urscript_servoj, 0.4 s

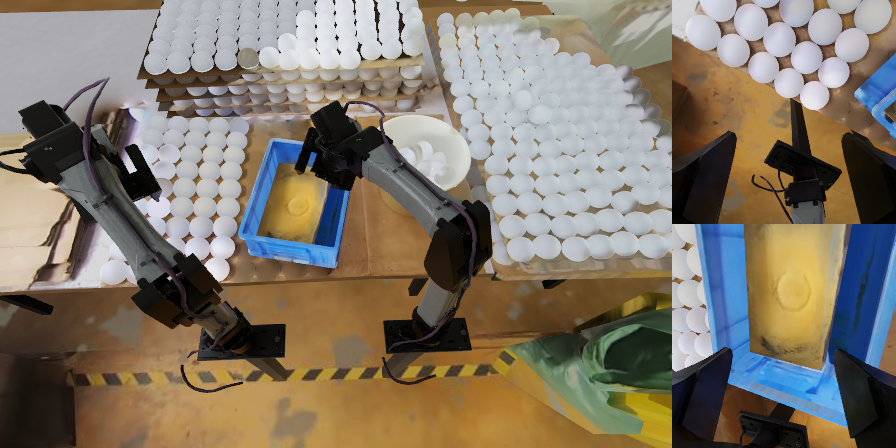R joints 35 97 93 -48 5 51, 346 32 221, 54 29 -79, -17 -89 -43, 86. L joints 41 86 110 -87 5 11, 215 405 312, 40 22 -89, 49 -87 0, 87. Camera -180 11 911, 49 -2 -87, -4 -100 1
servoj([0.6156, 1.6929, 1.6173, -0.8368, 0.0804, 0.8894]) # right
rq_move(2) # right
servoj([0.7119, 1.4961, 1.9146, -1.5264, 0.0926, 0.1834]) # left
rq_move(0) # left

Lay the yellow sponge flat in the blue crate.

servoj([0.5958, 1.6600, 1.6475, -1.0228, 0.0938, 0.8519]) # right
rq_move(3) # right
